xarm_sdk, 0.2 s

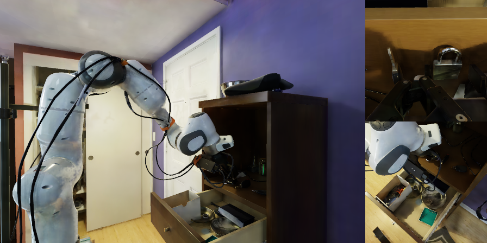R 651 2 243, 54 4 -84, -6 100 0, 53. Camera 100 -621 511, 45 90 -1, 90 -45 0
arm.set_servo_cartesian([651.0, 1.5, 242.7, 179.8, 33.0, -176.5])
arm.set_gripper_position(526)

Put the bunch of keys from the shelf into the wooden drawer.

arm.set_servo_cartesian([650.6, 0.6, 246.9, 180.0, 33.0, -176.5])
arm.set_gripper_position(535)
